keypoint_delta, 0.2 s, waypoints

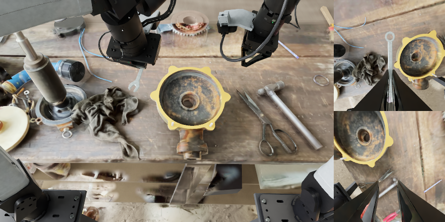R 197 379 419, -12 99 10, 30 -6 95, 39. L -64 372 388, 8 93 35, 97 1 -24, 9. Camera 555, -1 83 56, 100 1 0

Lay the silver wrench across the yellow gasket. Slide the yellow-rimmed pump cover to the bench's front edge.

R577487481475495497491501501 L548533482473496515491494508
